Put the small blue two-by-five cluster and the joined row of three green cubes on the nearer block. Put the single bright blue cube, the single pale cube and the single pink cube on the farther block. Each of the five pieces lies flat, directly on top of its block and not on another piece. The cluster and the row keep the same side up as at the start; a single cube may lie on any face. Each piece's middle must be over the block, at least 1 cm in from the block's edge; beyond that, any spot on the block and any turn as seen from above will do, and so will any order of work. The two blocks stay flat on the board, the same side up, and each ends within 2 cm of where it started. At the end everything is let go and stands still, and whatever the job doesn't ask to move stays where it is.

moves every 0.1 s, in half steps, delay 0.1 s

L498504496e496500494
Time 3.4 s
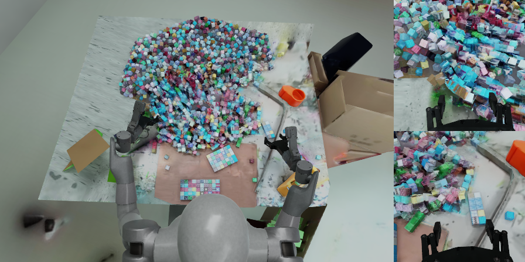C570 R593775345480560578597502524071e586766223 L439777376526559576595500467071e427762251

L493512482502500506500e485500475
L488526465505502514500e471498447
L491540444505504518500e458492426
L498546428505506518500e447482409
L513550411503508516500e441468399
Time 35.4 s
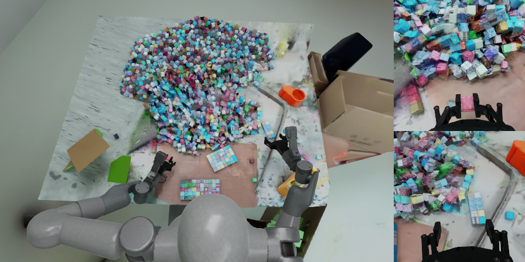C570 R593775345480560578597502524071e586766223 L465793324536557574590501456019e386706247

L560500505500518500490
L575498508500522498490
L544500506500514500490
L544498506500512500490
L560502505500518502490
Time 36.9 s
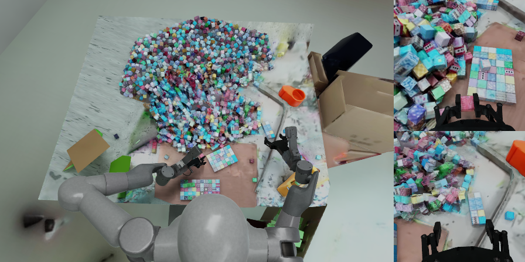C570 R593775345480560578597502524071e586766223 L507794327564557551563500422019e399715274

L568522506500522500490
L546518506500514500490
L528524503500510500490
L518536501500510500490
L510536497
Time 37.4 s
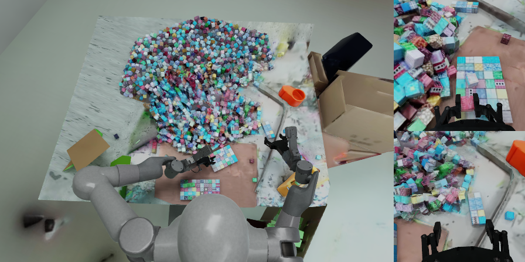C570 R593775345480560578597502524071e586766223 L521799328572557540549501413019e409719283

L502526496
L500514496500500500517
L502508496500500500517
L502504496500500502514
L500502496
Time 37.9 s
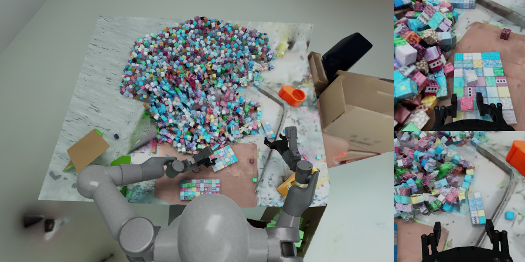C570 R593775345480560578597502524071e586766223 L521803328572557539547501412033e410721284

L502480496
L500460500
L500446504
L500442502
L502464502
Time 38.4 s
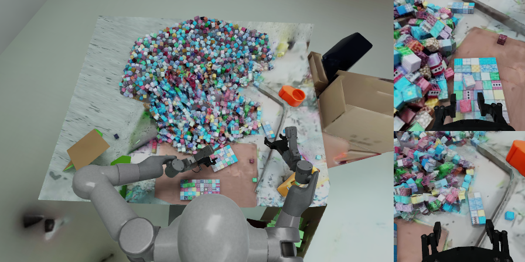C570 R593775345480560578597502524071e586766223 L521797328572558539547501412034e409718283

L500488502
hold
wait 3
L480490509e485494489
L438466531e456476462
L402446549e437464439
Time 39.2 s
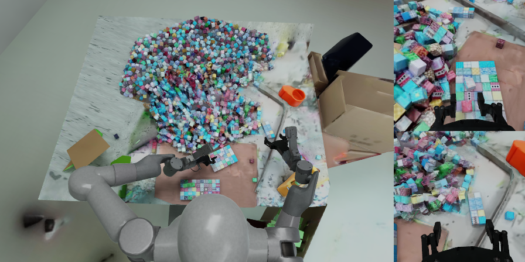C570 R593775345480560578597502524071e586766223 L518791329572558538547500411034e405715281

L412450543e449470445
L457474520e477486473
L492492504
hold
hold
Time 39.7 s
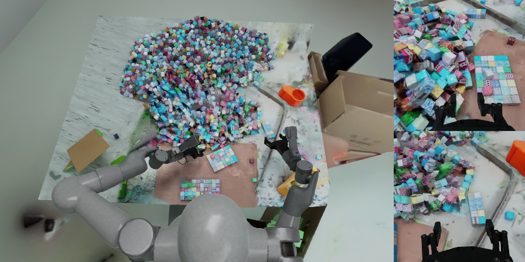C570 R593775345480560578597502524071e586766223 L505784335572558539548501412034e397710273

hold
R498504506e504500506
R497516520496496500500e515496519
R496532538492492500500e530492539
R499542556490490501500e541486554
R507552564486490499500e549480566
R525558565484494497500e554470571
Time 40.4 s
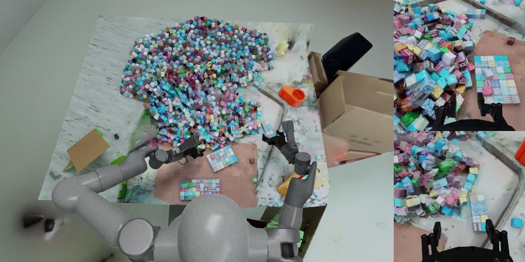C570 R593783354475565572596504529071e592763231 L505784335572558539547501412034e397710273

R547558562482498495500e558462571
R569556553480502491500e558456569
R590546541481506489500e553452563
R600536529483508489500e547452552
R599526519486510491500e540454542
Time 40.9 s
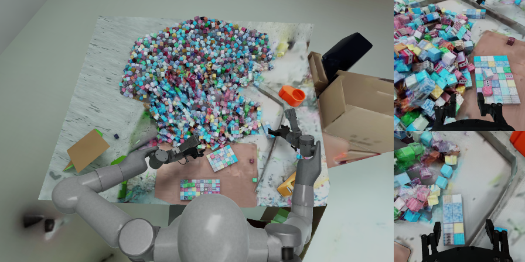C570 R608797366480577560596504528071e606754248 L505784335572558539547501412034e397710273

R585516512490510493500e530464531
R556508505494508494500e517478517
R522502503e508490506
hold
hold
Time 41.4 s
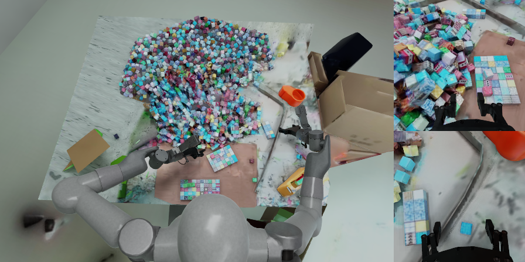C570 R622800368487582556598501522071e611747254 L505784335572558539547501412034e397710273

hold
hold
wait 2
R502504498500506500464
R504510498500514500464
R500516498500520500475
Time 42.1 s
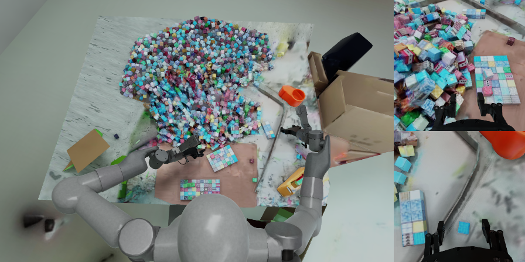C570 R624801368490582556598500518051e610748253 L505784335572558539547501412034e397710273

R500518496500522502493
R498518496502522502500
R500518498502520500500
R496526498500512502500
R498530498500506502500
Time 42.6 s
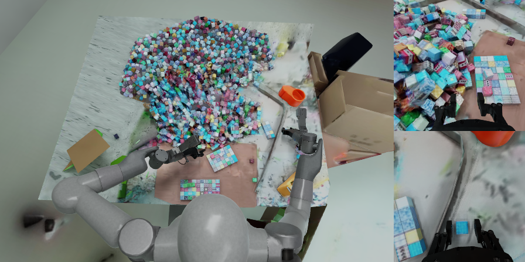C570 R624805368500582558600500499035e603754253 L505784335572558539547501412034e397710273

R502528498
R500522498
R500512498500500500465
R498506498500500500465
R498502500500500500477
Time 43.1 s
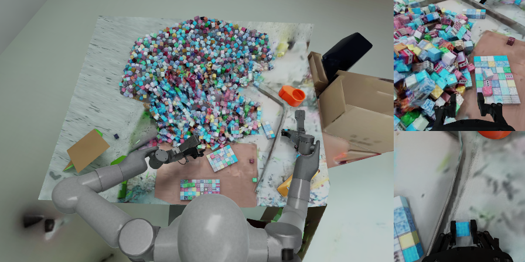C570 R625810368501582558600501497021e601755253 L505784335572558539547501412034e397710273

R498502500500500500482
R498502498500500500482
R498502498500500500482
R498482500
R500462500
R500448502
R500446502
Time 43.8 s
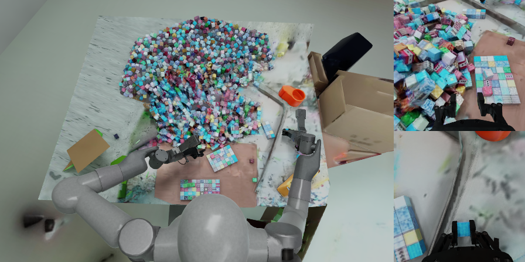C570 R624806367501582557600501497019e601755253 L505784335572558539547501412034e397710273

R500466504
R500486504
hold
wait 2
R482488497500492500490
R468480494500486500490
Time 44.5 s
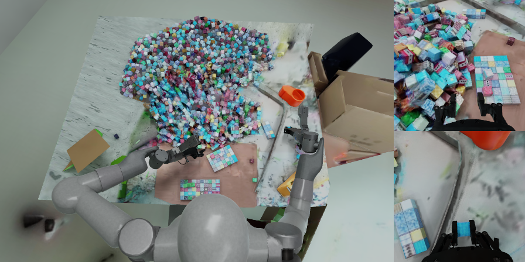C570 R625800368501582557600500497019e603754253 L505784335572558539547501412034e397710273

R453476486500480500490
R441476479500474500490
R449482481500478498490
R449488479500480498490
R439488473500476500490
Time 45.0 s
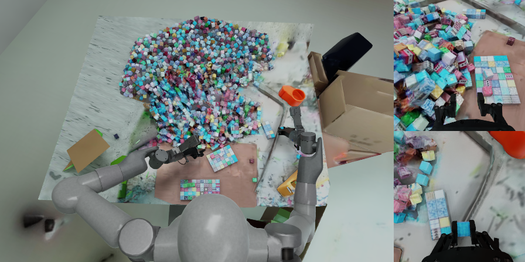C570 R613794365491582557599501515019e607752249 L505784335572558539547501412034e397710273

R436486471500474500490
R438488471500474498490
R434492469500474498490
R434494469500474500490
R434496469500474500490
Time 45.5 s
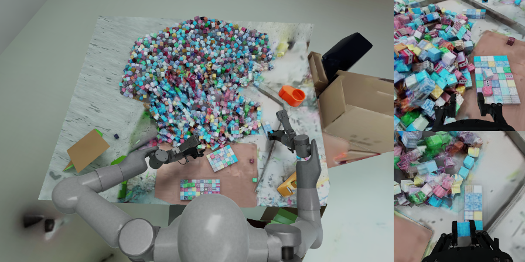C570 R594791357477581553592501538019e612750243 L505784335572558539547501412034e397710273

R436498467502474500490
R432498465502474500490
R434500465500474500490e518484491
R434502467500474500490e518484495
R438504467500474498490
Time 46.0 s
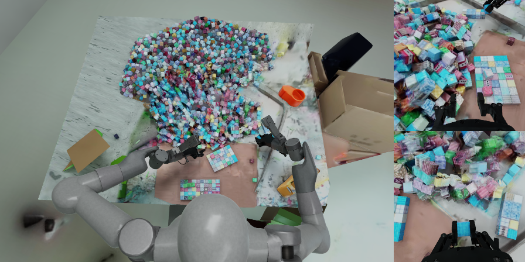C570 R579789350465581548582502557019e615748240 L505784335572558539547501412034e397710273

R459502478500484500490
R461502480500484500490
R447506473500478500490
R434506467500474500490
R461502480502484498490
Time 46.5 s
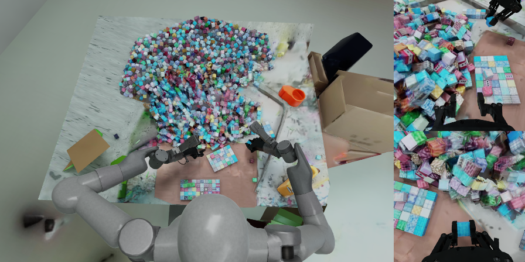C570 R566791343457581541570501571019e617746240 L505784335572558539547501412034e397710273

R461506480502484498490
R447514473500478500490
R434516465498474500490
R459508482500486500490
R461516484502484500490
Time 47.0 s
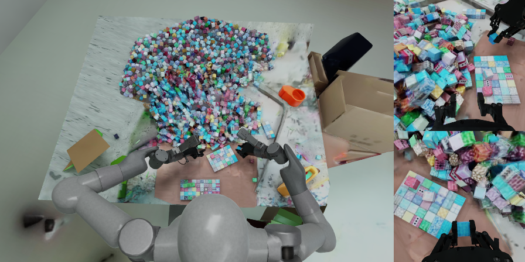C570 R552793335451581531555501583019e617746242 L505784335572558539547501412034e397710273

R453530476500478498490
R459530476498482498490
R475530489500488500490
R486538495500488500490
R494534496498492498490
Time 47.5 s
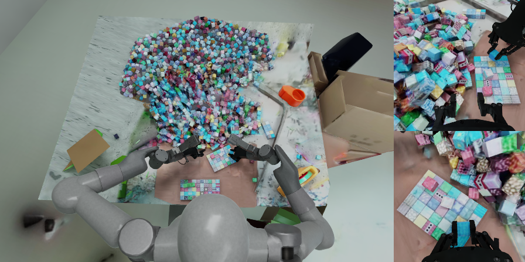C570 R543799331448581525544500590019e615747244 L505784335572558539547501412034e397710273

R498522500
R500510500500500500517
R500506500500500500517
R500502500500500500514
hold
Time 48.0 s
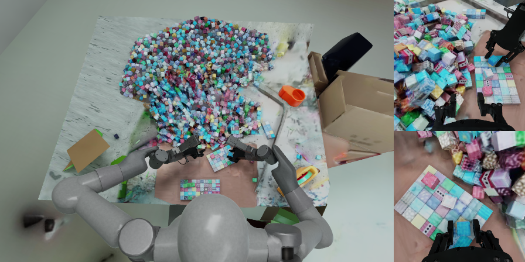C570 R543804331448582523541501591033e615747245 L505784335572558539547501412034e397710273

R500482500
R500466500
R500440504
R500426502
R500430504504500500521
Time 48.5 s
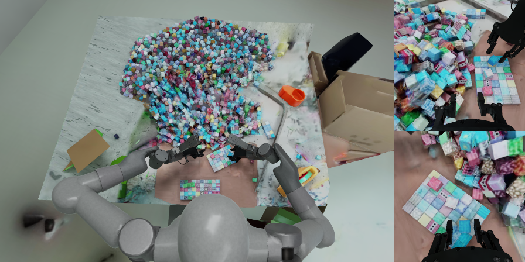C570 R542796330447582522541502591034e616746245 L505784335572558539547501412034e397710273

R500444504502500500521
R500470502500500500514
R502488504
hold
hold
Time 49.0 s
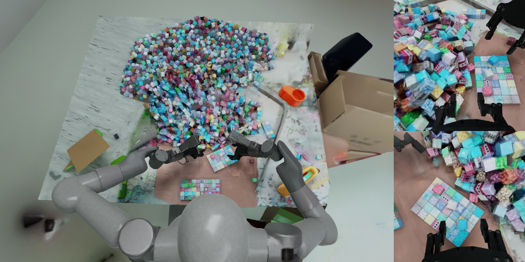C570 R543787331448582523541501591055e618743247 L505784335572558539547501412034e397710273

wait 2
R509500514502504502500e500500500
R533506548502520502500e498502504
R573518590502540502500e496502508
R610524618504554502500e493502512
R643532625502564502500e493502512
R664538612500568500500e491502514
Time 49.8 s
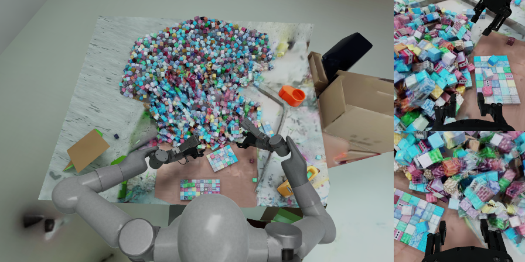C570 R556789347454580538563500578055e617743249 L505784335572558539547501412034e397710273

R671542589498566498500e491502514
R657542562494560500500e493502514
R626538536494548500500e495502512
R579524518496528498500e496502506
R530510504498510500500e498502504
